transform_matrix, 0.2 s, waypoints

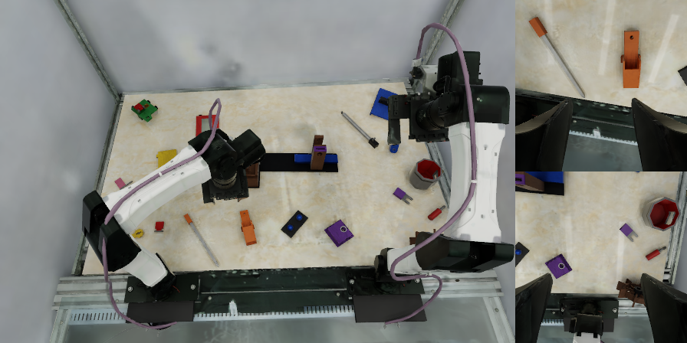R 259 -331 327, 54 0 -84, 0 -100 0, 91. L 190 114 186, 30 12 -94, 15 -99 -8, 58. Camera -194 7 963, 51 2 -86, -2 -100 -4
right matrix: 0.844 0.002 0.537 0.259 0.000 -1.000 0.004 -0.331 0.537 -0.004 -0.844 0.327; gripper: 0.091
left matrix: 0.941 0.147 0.304 0.190 0.113 -0.986 0.125 0.114 0.318 -0.083 -0.944 0.186; gripper: 0.058

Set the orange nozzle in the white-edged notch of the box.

left matrix: 0.840 0.276 0.468 0.151 0.184 -0.955 0.232 0.077 0.511 -0.109 -0.853 0.137
